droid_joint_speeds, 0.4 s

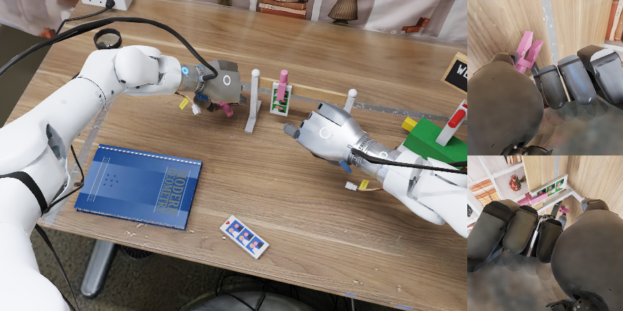R joints -24 -51 -58 -109 -78 11 0, 546 23 143, 60 17 -78, -41 -78 -48, 30, tips -44 -145 235, -42 -183 234, -11 -138 135, 9 -142 131, 21 -151 119. L joints 0 41 67 -54 89 -37 24, 673 215 41, 41 21 -89, 59 -80 8, 23, tips -51 155 227, -51 188 228, -18 148 133, 0 151 127, 13 162 117. Camera 28 57 903, 51 11 -86, 20 -98 0

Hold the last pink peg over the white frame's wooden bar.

[0.64, -0.02, 0.08, 0.11, 0.78, 0.99, 0.40, 0.69, 0.000, 0.000, 0.000, 0.000, 0.000, 0.000, 0.000, 0.000, 0.000, 0.000, 0.000, 0.000, 0.000, 0.000, 0.000, 0.26, 0.37, -0.36, -0.31, -0.65, -0.13, -0.12, 1.00, 0.000, 0.000, 0.000, 0.000, 0.000, 0.000, 0.000, 0.000, 0.000, 0.000, 0.000, 0.000, 0.000, 0.000, 0.000]
